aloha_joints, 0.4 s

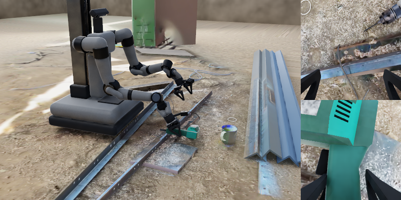R joints -1 -6 -4 -86 -28 52 -16, 567 -153 80, 57 0 -82, 24 -96 17, 46. L joints -7 18 -16 -116 -23 83 -29, 525 192 197, 49 3 -87, -37 -90 -24, 88. Camera 950 -1722 877, -32 88 -34, 94 34 0
[-0.115, 0.311, -0.275, -2.017, -0.397, 1.445, -0.508, 0.98, -0.016, -0.111, -0.074, -1.494, -0.495, 0.913, -0.272, 0.51]

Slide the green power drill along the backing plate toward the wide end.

[-0.115, 0.311, -0.275, -2.017, -0.397, 1.445, -0.508, 0.99, -0.016, 0.040, 0.002, -1.534, -0.454, 0.812, -0.408, 0.02]
